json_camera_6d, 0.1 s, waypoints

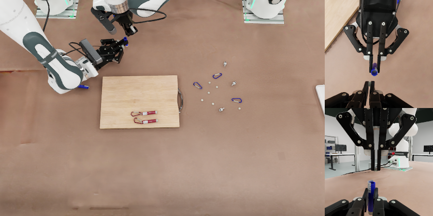R -165 -289 1090, 78 -59 19, 62 75 -24, 13. L -142 -315 1042, 3 27 96, -63 -74 23, 7. Camera 1030, 0 -32 -95
{"right": {"position": [-0.165, -0.289, 1.090], "rotation": [0.004, -0.305, -0.952, 0.623, 0.746, -0.236], "gripper": 0.013}, "left": {"position": [-0.142, -0.315, 1.042], "rotation": [-0.777, 0.611, -0.151, -0.629, -0.743, 0.230], "gripper": 0.007}}

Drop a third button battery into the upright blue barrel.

{"right": {"position": [-0.166, -0.290, 1.090], "rotation": [0.005, -0.309, -0.951, 0.626, 0.742, -0.238], "gripper": 0.000}, "left": {"position": [-0.152, -0.316, 1.040], "rotation": [-0.777, 0.609, -0.162, -0.629, -0.738, 0.245], "gripper": 0.000}}
